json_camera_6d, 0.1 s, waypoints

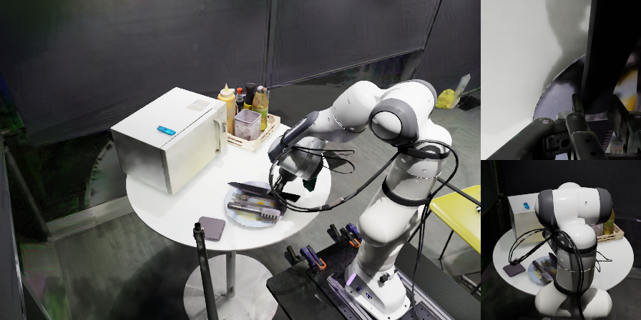R 135 128 1421, -39 64 66, -32 58 -75, 27. Camera 1031, 0 -78 -63
{"arm": {"position": [0.135, 0.128, 1.421], "rotation": [0.861, 0.508, 0.020, -0.325, 0.580, -0.747], "gripper": 0.027}}

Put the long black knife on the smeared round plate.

{"arm": {"position": [0.109, 0.121, 1.426], "rotation": [0.864, 0.500, 0.061, -0.292, 0.595, -0.749], "gripper": 0.000}}
